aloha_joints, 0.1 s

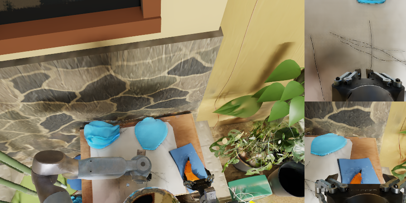R joints -112 78 32 124 7 -15 -2, 295 -222 108, 80 10 -59, 13 -99 1, 103. L joints -2 -62 77 -105 -141 10 -69, 284 36 36, 0 0 -100, -15 -99 0, 14. Camera 22 -5 1384, 47 -3 -88, -9 -100 -1
[-0.042, -1.089, 1.348, -1.829, -2.458, 0.169, -1.211, 0.14, -1.958, 1.370, 0.560, 2.157, 0.127, -0.270, -0.031, 1.00]

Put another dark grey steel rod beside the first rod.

[-0.053, -1.126, 1.357, -1.803, -2.472, 0.173, -1.205, 0.14, -1.958, 1.370, 0.560, 2.157, 0.127, -0.270, -0.031, 1.00]
